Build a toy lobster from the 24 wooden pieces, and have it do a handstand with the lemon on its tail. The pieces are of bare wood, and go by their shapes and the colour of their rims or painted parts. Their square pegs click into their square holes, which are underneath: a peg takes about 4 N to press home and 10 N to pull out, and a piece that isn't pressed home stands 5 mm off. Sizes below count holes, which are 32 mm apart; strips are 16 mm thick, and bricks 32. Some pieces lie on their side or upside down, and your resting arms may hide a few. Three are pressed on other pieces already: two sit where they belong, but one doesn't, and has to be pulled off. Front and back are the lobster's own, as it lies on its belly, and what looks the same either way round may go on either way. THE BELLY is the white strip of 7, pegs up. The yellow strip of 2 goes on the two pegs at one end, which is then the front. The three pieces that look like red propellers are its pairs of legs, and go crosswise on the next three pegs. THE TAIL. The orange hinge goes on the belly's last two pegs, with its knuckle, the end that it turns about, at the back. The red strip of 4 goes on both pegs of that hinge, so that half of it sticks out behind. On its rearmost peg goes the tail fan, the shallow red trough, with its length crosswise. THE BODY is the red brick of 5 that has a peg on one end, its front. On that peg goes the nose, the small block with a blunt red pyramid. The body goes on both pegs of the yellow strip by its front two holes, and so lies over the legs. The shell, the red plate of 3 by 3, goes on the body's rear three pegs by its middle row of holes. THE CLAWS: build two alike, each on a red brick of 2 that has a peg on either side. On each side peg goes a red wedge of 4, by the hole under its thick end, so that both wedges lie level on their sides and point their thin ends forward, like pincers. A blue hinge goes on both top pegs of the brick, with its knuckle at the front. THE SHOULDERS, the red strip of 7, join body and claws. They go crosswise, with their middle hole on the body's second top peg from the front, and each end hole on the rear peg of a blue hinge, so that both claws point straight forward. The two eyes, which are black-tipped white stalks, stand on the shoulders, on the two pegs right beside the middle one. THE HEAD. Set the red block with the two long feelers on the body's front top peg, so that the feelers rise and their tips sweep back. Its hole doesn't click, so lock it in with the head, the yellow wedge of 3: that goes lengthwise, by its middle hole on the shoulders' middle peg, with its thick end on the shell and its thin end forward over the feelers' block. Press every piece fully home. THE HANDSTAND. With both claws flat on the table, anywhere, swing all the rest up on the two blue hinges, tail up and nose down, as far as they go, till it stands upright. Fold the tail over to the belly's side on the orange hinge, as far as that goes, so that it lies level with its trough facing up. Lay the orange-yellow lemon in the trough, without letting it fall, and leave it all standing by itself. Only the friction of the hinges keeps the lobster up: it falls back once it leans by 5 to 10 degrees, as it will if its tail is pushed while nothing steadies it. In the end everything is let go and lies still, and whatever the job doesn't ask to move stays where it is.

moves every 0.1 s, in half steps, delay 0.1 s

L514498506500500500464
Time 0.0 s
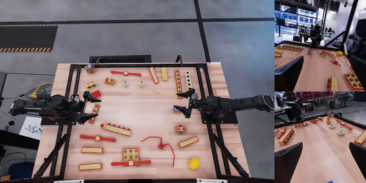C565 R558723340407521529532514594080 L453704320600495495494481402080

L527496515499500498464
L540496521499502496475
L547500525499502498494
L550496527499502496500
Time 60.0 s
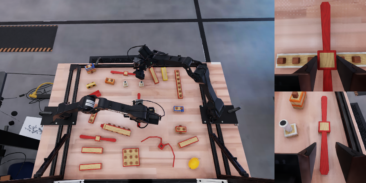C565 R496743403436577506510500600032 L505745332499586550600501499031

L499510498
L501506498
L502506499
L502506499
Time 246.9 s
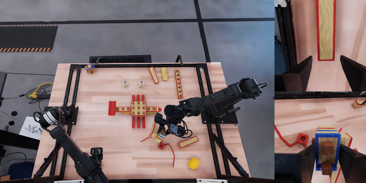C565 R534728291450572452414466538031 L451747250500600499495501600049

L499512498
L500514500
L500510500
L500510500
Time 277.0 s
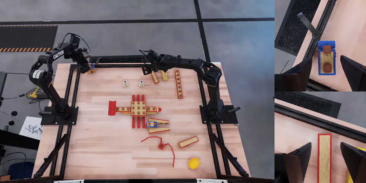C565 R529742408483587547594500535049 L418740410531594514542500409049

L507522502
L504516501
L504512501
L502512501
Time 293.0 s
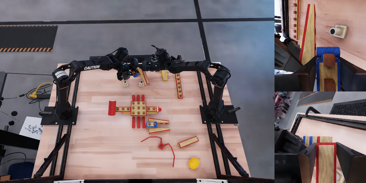C565 R508729400420553527560569542031 L501733391571570508432571480031

R494506495
R494508495498498501490
R494512495
R497508497
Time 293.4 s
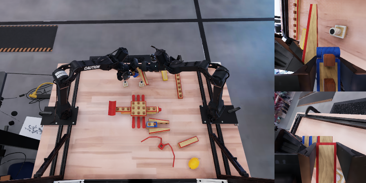C565 R507730400419553526559569541031 L501733391571570508432570480031

R497510497
R496510495498498501490 L502496501
R494512494 L502496501
R494510494 L502494501
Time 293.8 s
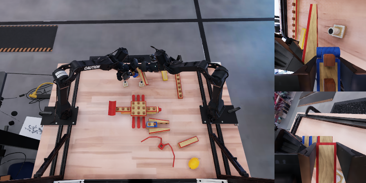C565 R507731400419552526558570541031 L501734391570571508431570479031

R496512493 L504494499
R493512492496498501490 L504494499
R493514492 L504494501
R496512493 L505492503
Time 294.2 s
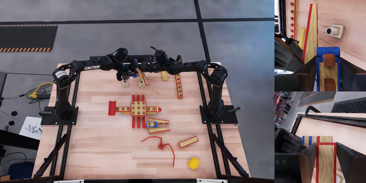C565 R507732400419552526558571540031 L500735391569572507431569479031

R496508493 L506490500
R498508492 L506488500
R498506492 L506488500
R498508492 L506488500
R496508493 L506488500
R496508493 L506488500
R498506492 L506488500
R498506492 L506490500
R498506492 L507486502
R503488497501500498514 L507486502
R511470503505504494512 L506488500
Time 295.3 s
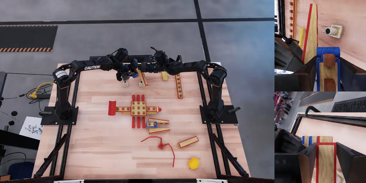C565 R506732400419552526558571540032 L500735390569572507431569479031

R507478502503504497511 L506490500
R502488501
L496504501
L498504501
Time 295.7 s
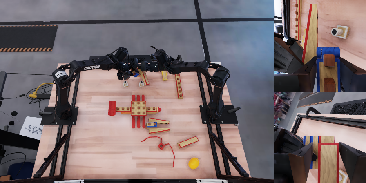C565 R507729399420553528560569541042 L502732391571570508433571481031

hold
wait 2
R517488495
R532476488
R538452486
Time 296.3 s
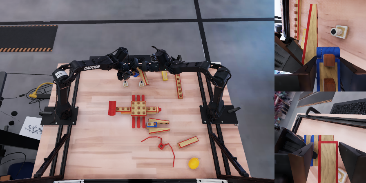C565 R509727399420553528560569540042 L502732391571570508432571480031

R536432487
R522408491
R510392497
R503400497
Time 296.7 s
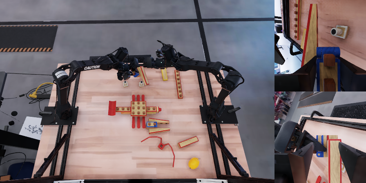C565 R515713397420553528560570540042 L502732391571570508432571480031

R503416497
R501414498499500498507
R501404498499500498507
R501438498502498499505
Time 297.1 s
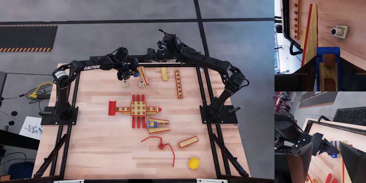C565 R515694397420554527560570539047 L502732391571570508432571480031

R502480499
hold
hold
hold
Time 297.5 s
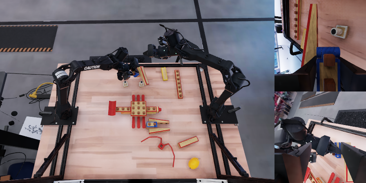C565 R515689397420553527560569541049 L502732391571570508432571480031

hold
R496502493
R490508474499496498500
R482518449500490494500
R477528419501484491500
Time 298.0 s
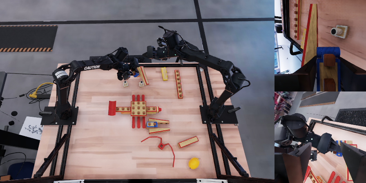C565 R513690393420554525559569542049 L502732391571570508432571480031

R476538392503478489500
R477546371506474486500
R482552353507470483500
R495556339509466481500
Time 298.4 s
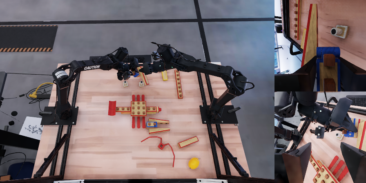C565 R509698370421560514557562554049 L502732391571570508432571480031

R510560326511462480500
R528564324513460481500
R546568321517456480500
R563570328519454482500
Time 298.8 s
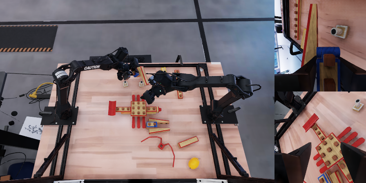C565 R512709335429570498547550573049 L502732391571570508432571480031

R581568340522454483500
R595568352523454485500
R605566370524454489500
R610564389526452490500
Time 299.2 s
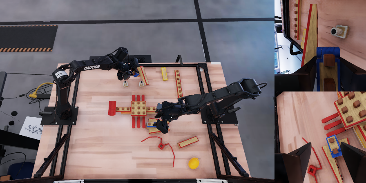C565 R529722304440579487524533591049 L502732391571570508432571480031

R612560409525454492500
R609554427524456495500
R605552445524458495500
R596544458522462497500
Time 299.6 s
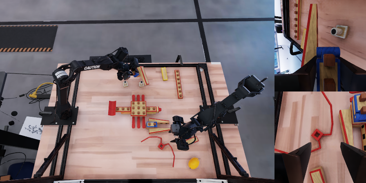C565 R551733286449584482493517598049 L502732391571570508432571480031

R586540474521466500500
R570532483517470501500
R554526492513476502500
R540518494509484501500
